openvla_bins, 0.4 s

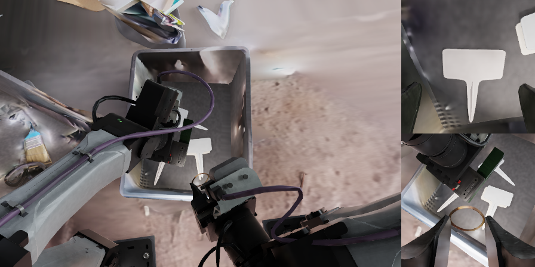R 4 81 476, -48 -67 56, 87 -44 22, 31. L -94 38 688, 11 -2 99, 97 24 -10, 87. Camera 720, 0 -37 -93

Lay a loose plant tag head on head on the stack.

128 128 127 128 127 128 70 128 128 128 128 128 128 255
